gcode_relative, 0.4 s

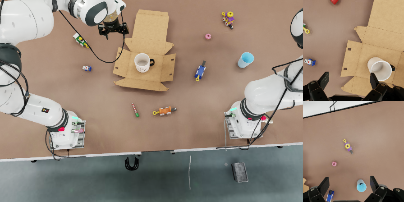R 587 -575 483, 7 -4 -100, -18 -98 2, 88. L 408 185 248, 3 0 -100, -1 -100 0, 89. Camera -255 16 1139, 31 0 -95, -6 -100 -1

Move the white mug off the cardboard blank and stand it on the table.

T1 G91 G1 X0.0 Y0.0 Z0.0 A0.0 B0.0 C0.0 S89.0
T2 G91 G1 X-22.1 Y-32.7 Z-22.8 A0.3 B0.6 C0.5 S89.0
